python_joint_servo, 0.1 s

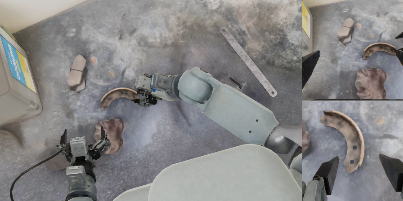R joints -56 71 -12 79 -7 -28 -30, 384 37 54, 27 54 -80, 90 -44 0, 61. L joints 116 -73 -29 -122 -12 14 -2, 289 209 223, 79 -13 -60, -15 -99 2, 101. Camera 102 62 1456, 17 -5 -98, -27 -96 0
right.servo_j([-0.978, 1.242, -0.217, 1.375, -0.116, -0.483, -0.531])
right.gripper.move(0.061)
left.servo_j([2.022, -1.275, -0.507, -2.130, -0.205, 0.238, -0.032])
left.gripper.move(0.101)

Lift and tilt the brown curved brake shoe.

right.servo_j([-0.952, 1.245, -0.233, 1.350, -0.122, -0.477, -0.554])
right.gripper.move(0.060)
